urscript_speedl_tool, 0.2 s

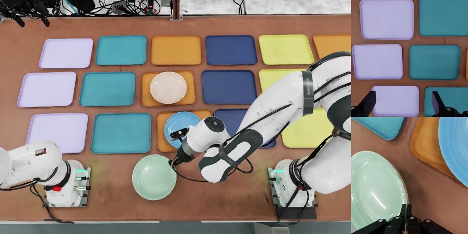R -14 976 140, -41 88 -25, 75 48 45, 5. L -525 608 601, -1 100 0, 100 1 2, 89. Camera 1043, -1 93 36, 100 1 0

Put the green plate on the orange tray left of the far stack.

speedl(in_tool([0.033, 0.000, -0.062, 0.01, 0.05, 0.05]), a=5) # right
rq_move(255) # right
speedl(in_tool([0.000, 0.000, 0.000, 0.00, 0.00, 0.00]), a=5) # left
rq_move(1) # left
